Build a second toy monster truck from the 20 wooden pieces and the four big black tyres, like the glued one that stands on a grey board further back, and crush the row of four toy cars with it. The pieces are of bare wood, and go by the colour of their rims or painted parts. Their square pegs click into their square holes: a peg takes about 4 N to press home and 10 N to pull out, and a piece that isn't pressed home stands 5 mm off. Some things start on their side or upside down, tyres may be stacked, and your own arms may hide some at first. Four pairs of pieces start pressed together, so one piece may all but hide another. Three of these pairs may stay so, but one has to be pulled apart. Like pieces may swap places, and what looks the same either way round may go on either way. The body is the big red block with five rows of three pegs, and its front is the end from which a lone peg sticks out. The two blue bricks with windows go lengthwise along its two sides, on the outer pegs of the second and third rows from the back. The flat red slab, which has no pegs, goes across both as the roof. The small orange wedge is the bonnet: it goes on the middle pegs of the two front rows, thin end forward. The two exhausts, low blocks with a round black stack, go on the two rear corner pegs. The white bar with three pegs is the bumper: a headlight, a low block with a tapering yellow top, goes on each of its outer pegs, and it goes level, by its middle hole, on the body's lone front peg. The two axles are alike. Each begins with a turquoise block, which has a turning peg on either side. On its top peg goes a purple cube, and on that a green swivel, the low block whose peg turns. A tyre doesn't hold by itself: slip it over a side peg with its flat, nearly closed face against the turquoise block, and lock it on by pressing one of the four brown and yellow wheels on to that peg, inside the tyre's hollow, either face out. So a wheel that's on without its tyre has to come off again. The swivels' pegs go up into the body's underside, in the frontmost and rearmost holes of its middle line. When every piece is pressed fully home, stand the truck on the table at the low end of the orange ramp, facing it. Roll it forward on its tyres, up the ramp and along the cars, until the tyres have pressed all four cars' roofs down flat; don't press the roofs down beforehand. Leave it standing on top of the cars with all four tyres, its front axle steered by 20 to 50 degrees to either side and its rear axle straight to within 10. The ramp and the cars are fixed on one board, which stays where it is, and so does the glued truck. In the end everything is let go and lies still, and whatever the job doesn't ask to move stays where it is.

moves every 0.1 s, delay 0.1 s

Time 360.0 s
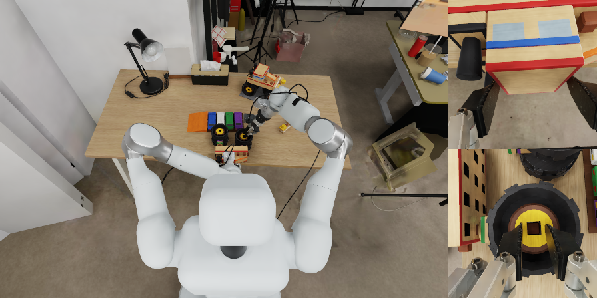C557 R520775443456590501503500600025e583674364 L501786406499580560600501500063e424681369

R502511497498499499500e502510503
R502511497e502510503
R502512497
R503513496
R503513496
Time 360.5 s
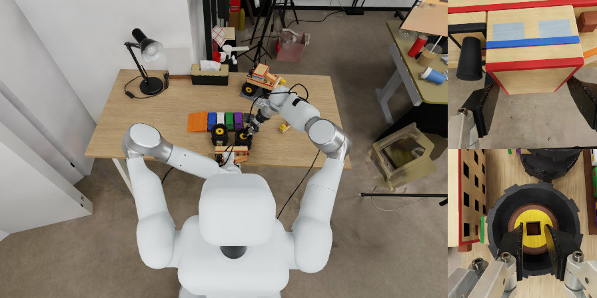C557 R520775443456590500502501600024e584675364 L501786406499580560600501500063e424681369

R503513496
R503514496
R503514496
R503513496
R503513496
R503513496
R503513496
R503513496
R503513496 L500500502
R503513496 L500500504
R503513496 L500500506
R503513496 L500499508
R503513496 L500497509
R503513496 L500496510
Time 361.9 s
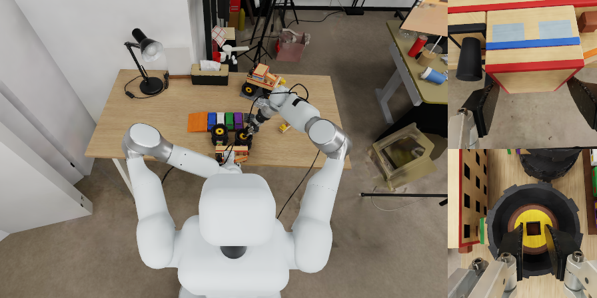C557 R520775443456590501503501600024e584676364 L501786407499581559600502500063e424681369

R503513495 L500495511
R503514495 L500494511
R503514495 L500494509
R503513495 L501494508
R503514495 L501495508
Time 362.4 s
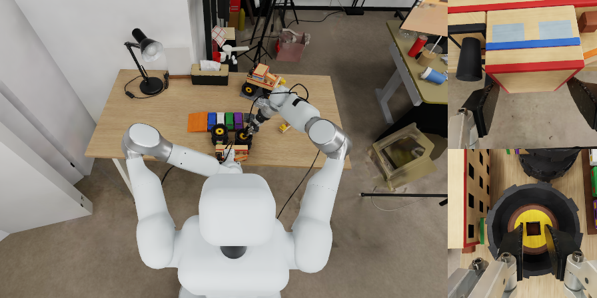C557 R520775443456590501503500600024e584676364 L501786408498581558600502500063e424681368

R503514495 L501495508
R503514494 L501495508
R503514494 L501495507
R503514494 L501495507
R503514494 L501495507
R502510495 L500497504
R502506496499500499500 L500500501
R502495495
R502484494501500499500 L500499502
R505481485 L500498499
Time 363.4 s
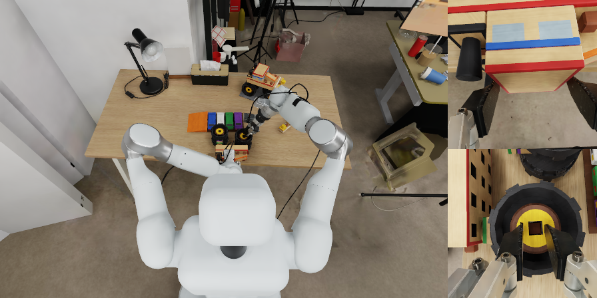C557 R520774442456590501503501600024e585674363 L501787408499581559600502500063e424682369

R510482477 L500498496
R512488470e531486479 L500498497
R512490468e532489478
R504493480
R499497492
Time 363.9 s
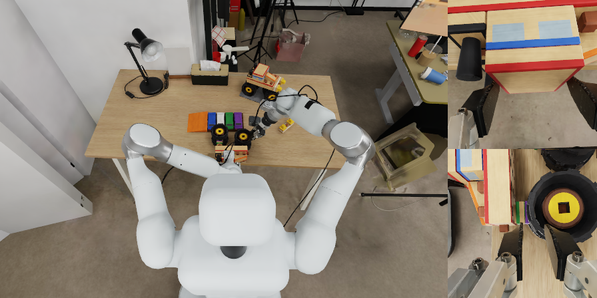C557 R526767432457590502504500600024e596667355 L501786407498581559600502501063e424682369

R498500498
hold
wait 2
R478500504
R456499509
R444499510
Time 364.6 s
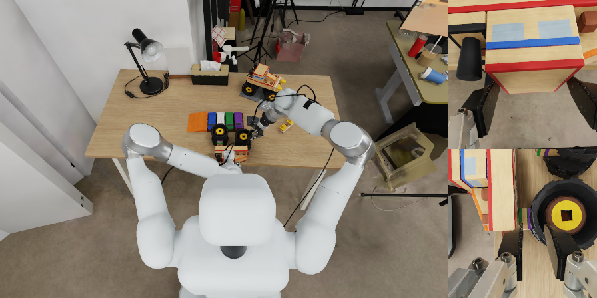C557 R520766432457590502503500600024e594667356 L501786407499580560600502500063e424681369

R448499512e472513519
R451499512e473516517
R450499511
R471500507
R492500503
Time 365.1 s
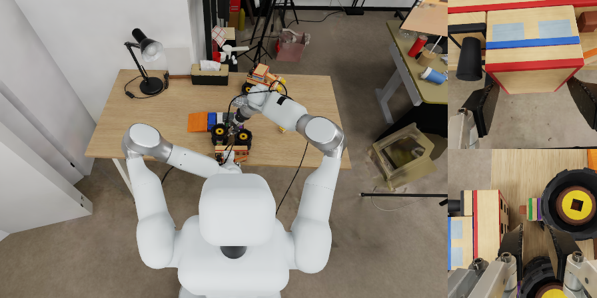C557 R495766436457590501502500600024e579671365 L501786407499580560600501500063e424681369

R503500503
R502500502
hold
hold
hold
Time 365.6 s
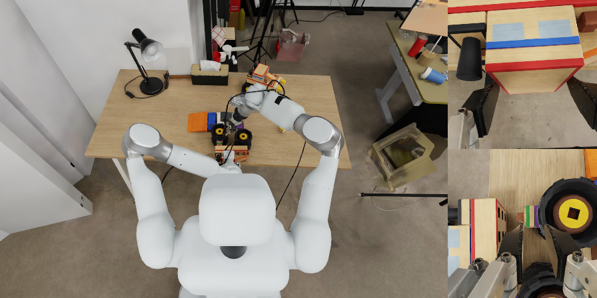C557 R494765437456590502503499600024e577672365 L501786407499580560600501500063e424681369

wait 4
L501501503500500499507
L502501507
L502501509500500498500
L502502509
L501502505
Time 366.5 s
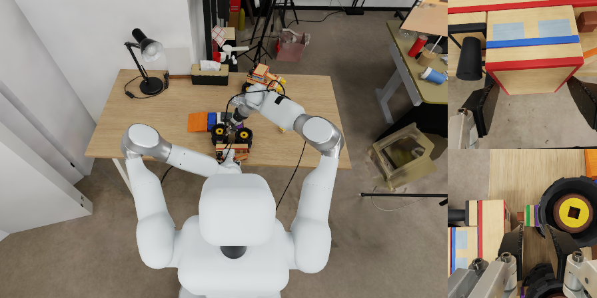C557 R494766437457590502503500600024e577672365 L502786410501580560600499500063e423682368

L501502502
L501502499
L501502499
L501502499
L500502499
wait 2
L500501501
L500501504
L500500506
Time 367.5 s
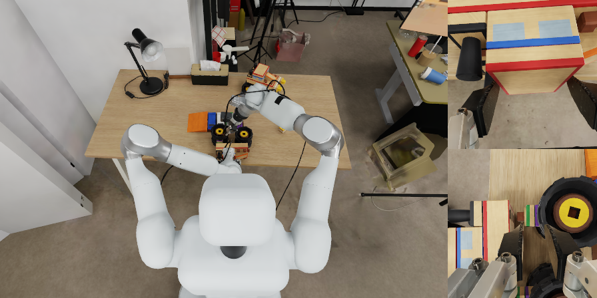C557 R494766437457590502503500600024e577672365 L502786411501580560600499500063e423682368

L500500506
L500500505
L500500505e496506500
L500499504e496506500
L499499502
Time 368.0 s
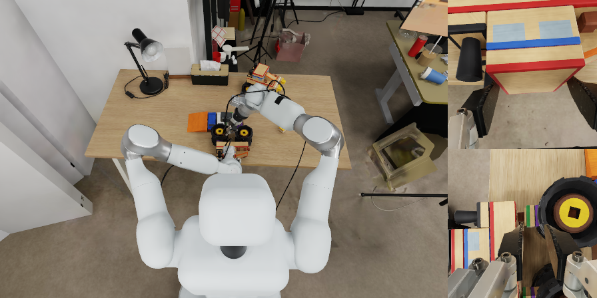C557 R494766437457590502503500600024e577672365 L502787413501580560600499500063e422683369

hold
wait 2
R498502504500501500500 L499500501501500500490
R496504509500502500500
R492508519500504500500
R489510526500505500500
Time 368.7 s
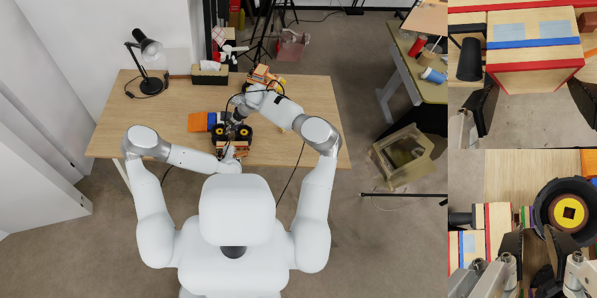C557 R493767440456590503505500600024e576674366 L502786414501580560600499500063e422684368

R489512528500505500500
R490512528500505501500e480526510
R494512518500503500500e490523507
R496512508
R496506502
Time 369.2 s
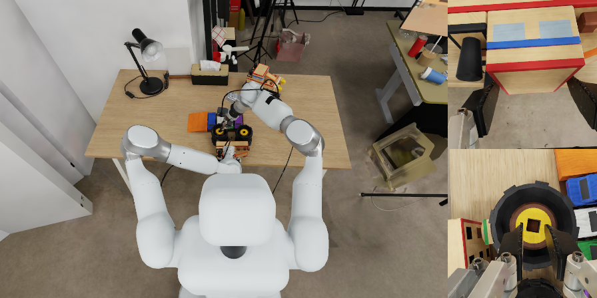C557 R490773451457590505512500599024e567684371 L502786414501580560600499500063e422684368

R498502501
R498499501
R498499500
R498499499
R498499499
R498500499
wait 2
R500502500
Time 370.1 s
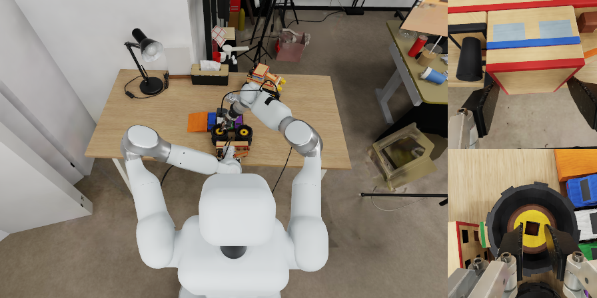C557 R489774451457590505512500599024e566685371 L502786414501580560600499500063e422684368

R501504499
R501505498
R502506498
R503506499
R503509498499501499500
R504512497
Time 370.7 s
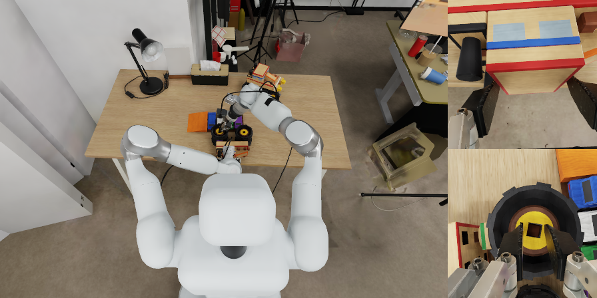C557 R489775451456590505511500599024e567686371 L502786414501580560600499500063e422684368

R504511498e503509501
R503512498e502509501
R503513497
R504513498
R504514498
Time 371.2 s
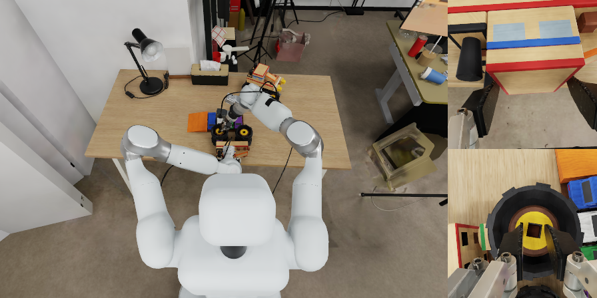C557 R489775451456590506512500599024e568687371 L502786414501580560600499500063e422684368

R504514497
R505513497
R505513497
R504513497
R504513497
R504513497
R504513497
R504513497 L500500502
R504513497 L500500504
R504513497 L500500506
R504513497 L500499508
R504513497 L500498508
R504513497 L500497509
R504514497 L500497510
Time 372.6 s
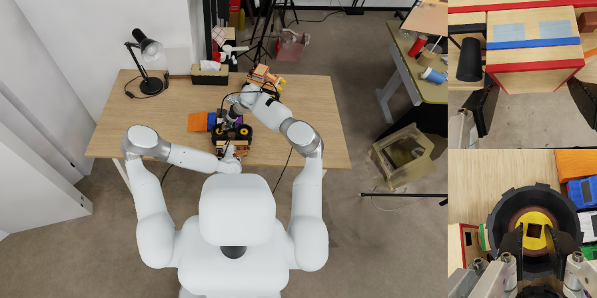C557 R489775451456589506512500599024e568687371 L502787415501580560600499499063e422684368

R504514497 L500496510
R504514497 L500495509
R504514496 L500494511e495504499
R504514496 L500494510e495505499
R504515495 L500495509
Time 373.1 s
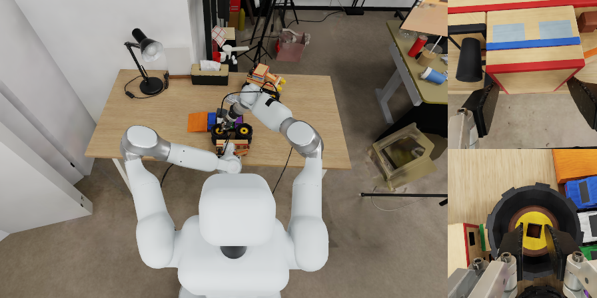C557 R488775452456589507512499599024e568687371 L502786417501581559600500499063e421685368

R504516494498500498500 L500495508
R504516494498500498500 L500495508
R504516494498500498500 L500495508
R505516494498500498500 L500494508
R504515494498500498500 L500494508
R504515494498500498500 L500495508
R504511495 L500497504
R504507496 L500499501
R504495495499500499500
R504484495500500500500
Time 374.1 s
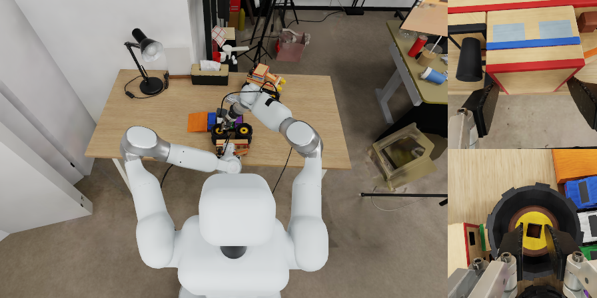C557 R489775451456590506512499599024e568686371 L502786417501580560600499500063e421686368

R509481485 L500499499
R513482477 L500499496
R514487469 L500500496
R512489466499500499500 L501500497
R507493479
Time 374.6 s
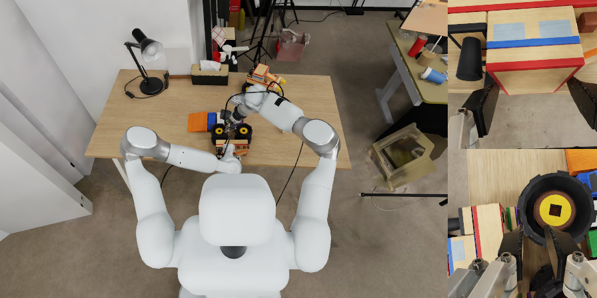C557 R494768442457590507513499599024e579679367 L502786416501580560600499500063e421686368

R501497491
hold
hold
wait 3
R510499504501498496500
R519498507502495492500
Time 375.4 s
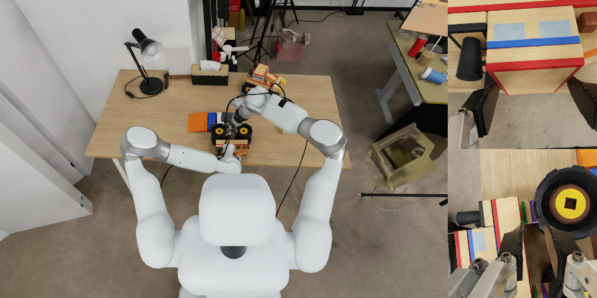C557 R496767438458591506512499599024e582675365 L502786416501580560600499500063e421686368

R536495514506491483510
R550493519508488476510
R555492522509486474509
R557496522509486473500
R554501519508487475508
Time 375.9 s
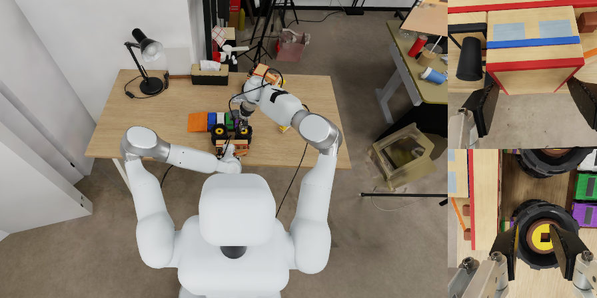C557 R518765446491599512489487599034e573667364 L502786416501580560600499500063e421686368

R549503517507488477507e493498501
R552506517507488476507e498503502
R550511516507486475500
R548513514506487476508
R543513511505488479507
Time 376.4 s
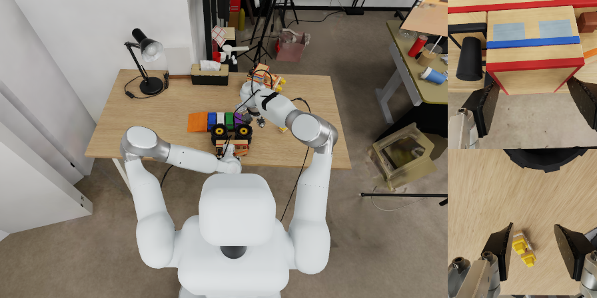C557 R545767456530591529460484590043e569665364 L502786416501580560600499500063e421686368

R542513512506489480506e506510504
R542515511505490480500e510516506
R534521507503491484500
R532520508504492485500
R533518508504492484506
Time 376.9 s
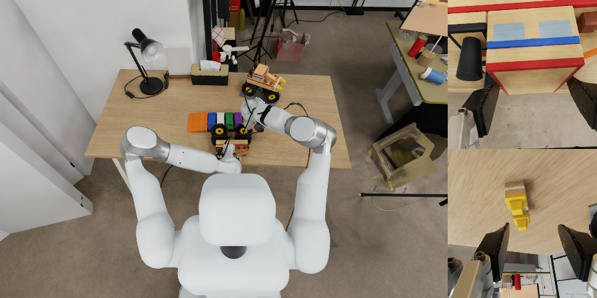C557 R566773464551572546440492579050e569669366 L502786416501580560600499500063e421686368

R532518507503492484506e506520506
R519512503502495491500e509516504
R506509497
hold
hold
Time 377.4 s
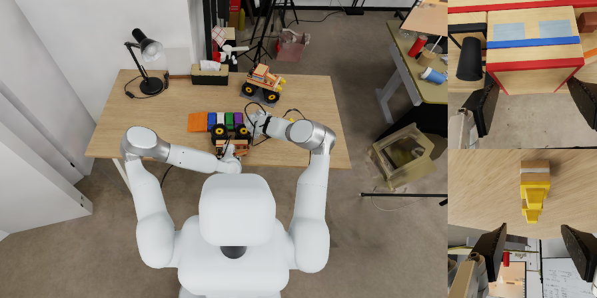C557 R576778466558561554432500574055e570674368 L502786416501580560600499500063e421686368

hold
R501504502
R502508503
R505518506
R507524509e506529507
R511527509499500499500e509533506
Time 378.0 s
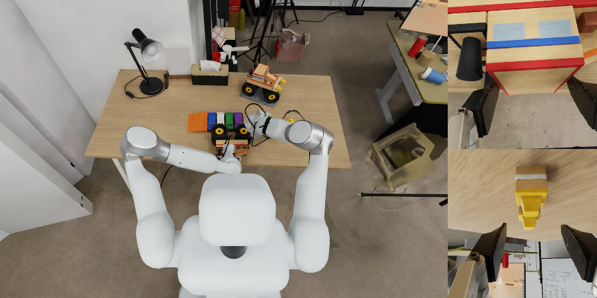C557 R576782468558561555432499573055e570678369 L502786416501580560600499500063e421686368

R512528508
R512521510
R513516511
R511511509e506518501
R508508506e507516500
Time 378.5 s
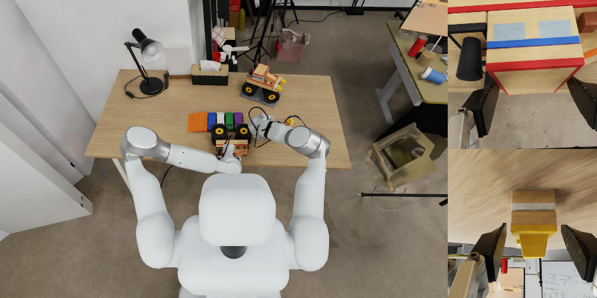C557 R582793473558561554432500573055e572689371 L502786416501580560600499500063e421686368

R505506502500501500463
R503502500500500500463
R502501500500500500473
R501501500500500500489
R501500500500500500489
